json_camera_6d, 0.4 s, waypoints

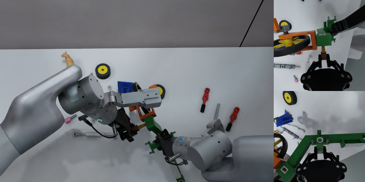R 68 156 934, -35 9 93, 41 91 6, 16. L -15 107 893, 42 38 82, 25 82 -51, 13. Camera 1052, 0 -44 -90
{"right": {"position": [0.068, 0.156, 0.934], "rotation": [0.840, -0.407, 0.358, 0.413, 0.908, 0.064], "gripper": 0.016}, "left": {"position": [-0.015, 0.107, 0.893], "rotation": [0.873, -0.418, -0.252, 0.248, 0.825, -0.508], "gripper": 0.013}}

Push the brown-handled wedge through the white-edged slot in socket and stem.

{"right": {"position": [0.068, 0.157, 0.934], "rotation": [0.839, -0.408, 0.359, 0.415, 0.908, 0.062], "gripper": 0.000}, "left": {"position": [0.000, 0.101, 0.890], "rotation": [0.873, -0.415, -0.255, 0.244, 0.825, -0.509], "gripper": 0.000}}
